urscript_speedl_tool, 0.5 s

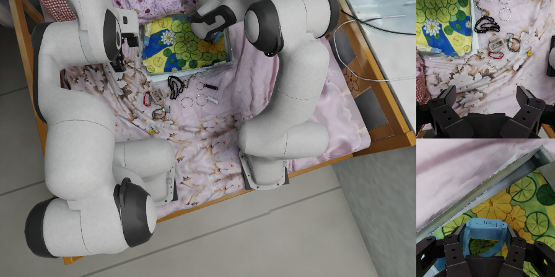R 29 1174 631, 15 99 -9, -50 0 -87, 53. L -270 875 402, -2 100 -1, 12 -1 -99, 85. Camera 1214, 0 99 16, 100 0 0

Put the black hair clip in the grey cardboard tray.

speedl(in_tool([0.007, 0.000, -0.030, 0.00, -0.01, -0.01]), a=5) # right
rq_move(62) # right
speedl(in_tool([0.000, 0.000, 0.000, 0.00, 0.00, 0.00]), a=5) # left
rq_move(0) # left
